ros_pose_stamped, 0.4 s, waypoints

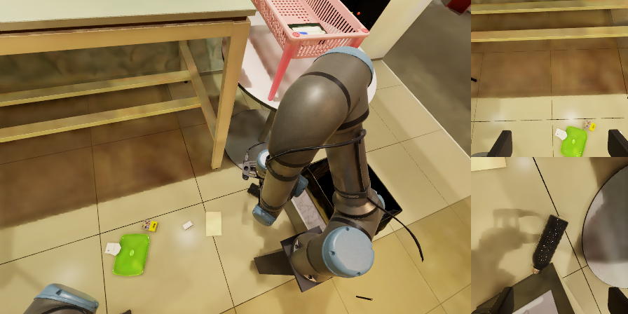R 366 -408 465, 12 -25 -96, 89 -39 21, 87. L 371 439 1053, 48 0 -88, -2 -100 -1, 88. Camera 86 -14 1394, 40 -29 -87, -34 -93 15
right_pose: {position: {x: 0.3658, y: -0.4079, z: 0.4650}, orientation: {x: 0.835, y: 0.533, z: -0.016, w: 0.138}}
right_gripper: {position: 0.0870}
left_pose: {position: {x: 0.3705, y: 0.4389, z: 1.0534}, orientation: {x: -0.969, y: 0.009, z: -0.248, w: 0.002}}
left_gripper: {position: 0.0875}

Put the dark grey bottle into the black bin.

right_pose: {position: {x: 0.3432, y: -0.3034, z: 0.4052}, orientation: {x: 0.650, y: 0.731, z: -0.024, w: 0.204}}
right_gripper: {position: 0.0872}
left_gripper: {position: 0.0876}
